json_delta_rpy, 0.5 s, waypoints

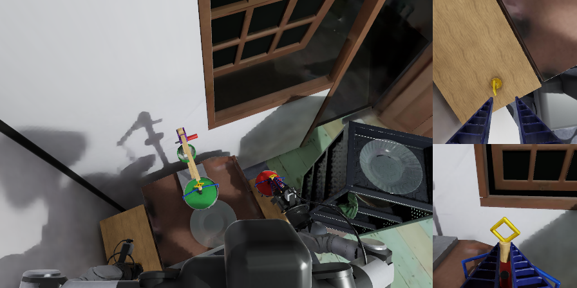R 438 -196 217, 90 44 1, 44 -90 0, 15. L 106 424 123, 30 -5 -95, -14 -99 1, 33. Camera 48 59 1342, 46 -1 -89, -4 -100 -1

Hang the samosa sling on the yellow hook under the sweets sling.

{"right": {"position": {"x": 0.0, "y": 0.0, "z": -0.1}, "rotation": {"roll": 0.0, "pitch": -0.1, "yaw": 0.0}, "grip": 0.00}, "left": {"position": {"x": -14.0, "y": 17.1, "z": 1.8}, "rotation": {"roll": 0.8, "pitch": 2.1, "yaw": 1.1}, "grip": 0.30}}
